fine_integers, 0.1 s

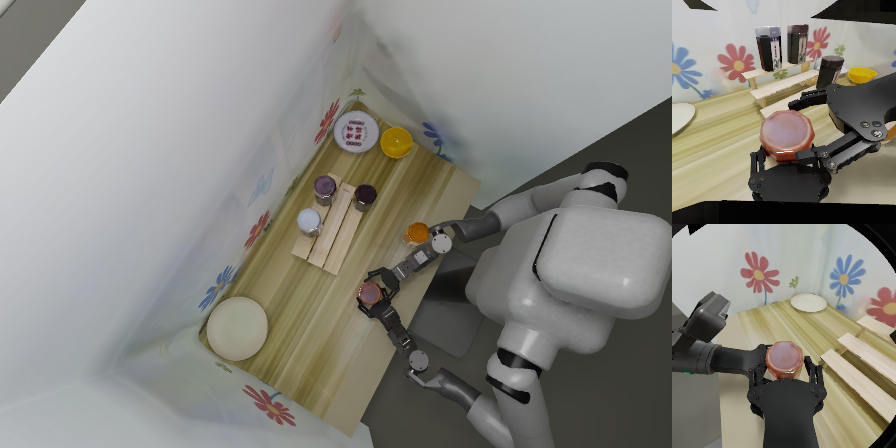R 287 189 148, 39 84 -38, 91 -42 0, 72. L 294 206 93, 84 -41 -35, -44 -90 -1, 70. Camera 386 260 1259, 10 -17 -98, -87 -50 0
28668,18913,14827,-18539,-11858,-12512,7221,29353,20589,9347,23244,-5449,16238,7014

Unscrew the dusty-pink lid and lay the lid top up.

29050,19684,14445,-18548,-11853,-12511,7240,29349,20588,9364,23240,-5467,16227,2998
